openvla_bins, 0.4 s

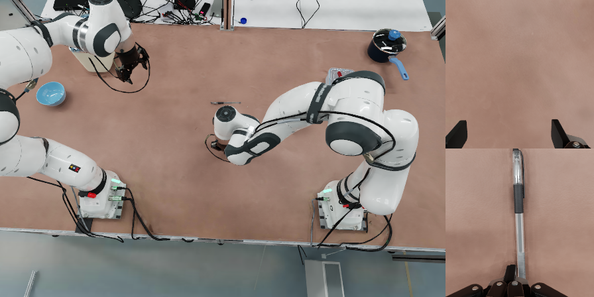R 11 14 1199, 1 38 92, 100 5 -3, 0. L -356 -306 1070, 0 38 93, 58 -76 31, 89. Camera 1133, 0 -38 -93

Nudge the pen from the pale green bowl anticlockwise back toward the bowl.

168 120 132 128 128 128 0 128 128 128 128 128 128 255
